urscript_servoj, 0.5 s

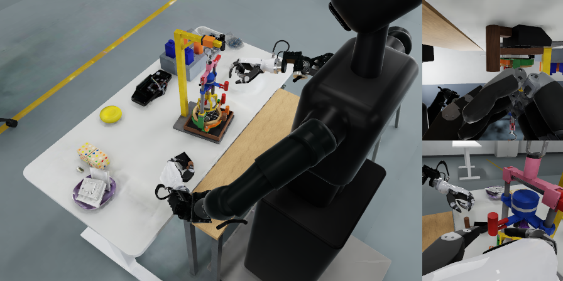R joints 26 -23 41 104 -82 -23 -29, 426 -45 259, 24 95 -23, 97 -24 2, 31, tips -15 118 192, -16 176 201, -26 128 150, -48 134 143, -69 139 137. L joints -31 42 -3 -57 43 14 -40, 389 264 85, 11 -97 -20, 99 11 0, 25, tips 58 132 192, 60 180 201, 60 135 146, 80 139 136, 101 145 128. Camera -145 775 1143, 40 -48 -78, -77 -64 0
servoj([0.4491, -0.3956, 0.7124, 1.8231, -1.4249, -0.3942, -0.5136]) # right
rq_move(173) # right
set_thumb([-0.015, 0.118, 0.192]) # right
set_index([-0.016, 0.176, 0.201]) # right
set_middle([-0.026, 0.128, 0.150]) # right
set_ring([-0.048, 0.134, 0.143]) # right
set_little([-0.069, 0.139, 0.137]) # right
servoj([-0.5487, 0.7376, -0.0471, -0.9890, 0.7529, 0.2418, -0.7066]) # left
rq_move(188) # left
set_thumb([0.058, 0.132, 0.192]) # left
set_index([0.060, 0.180, 0.201]) # left
set_middle([0.060, 0.135, 0.146]) # left
set_ring([0.080, 0.139, 0.136]) # left
set_little([0.101, 0.145, 0.128]) # left

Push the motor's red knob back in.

servoj([0.4992, -0.2944, 0.6732, 1.7507, -1.4708, -0.4148, -0.5452]) # right
rq_move(164) # right
set_index([-0.016, 0.175, 0.200]) # right
rq_move(175) # left
set_thumb([0.058, 0.133, 0.191]) # left
